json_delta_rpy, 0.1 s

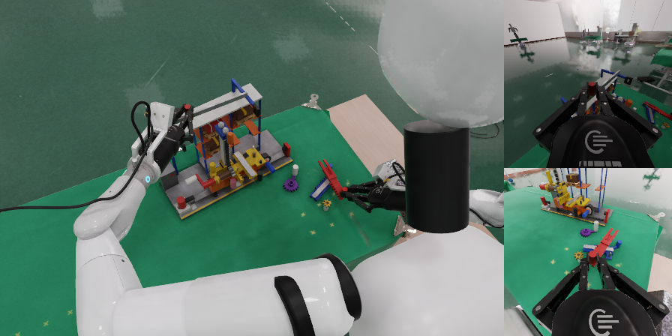R 380 -191 77, 71 48 -52, 55 -83 -1, 16. L 624 182 370, 73 -65 -23, -67 -74 -5, 16. Camera -133 351 1196, 52 -24 -82, -42 -91 0

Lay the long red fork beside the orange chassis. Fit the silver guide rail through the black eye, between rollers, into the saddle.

{"right": {"position": {"x": 0.5, "y": 7.9, "z": 1.5}, "rotation": {"roll": 0.0, "pitch": 0.0, "yaw": 0.9}, "grip": 0.00}, "left": {"position": {"x": -4.1, "y": 1.5, "z": -1.5}, "rotation": {"roll": 0.2, "pitch": 0.2, "yaw": 0.0}, "grip": 0.00}}
